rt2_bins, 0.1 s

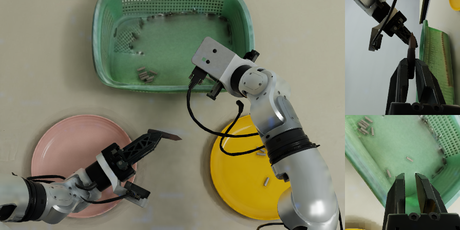R 441 -51 101, 51 48 -71, 84 -44 31, 14. L 293 34 106, 65 -76 9, 11 -3 -99, 11. Camera 81 -18 927, 30 3 -95, 11 -99 0

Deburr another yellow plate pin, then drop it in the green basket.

0 128 128 128 128 128 128 211 128 128 128 128 128 128 255
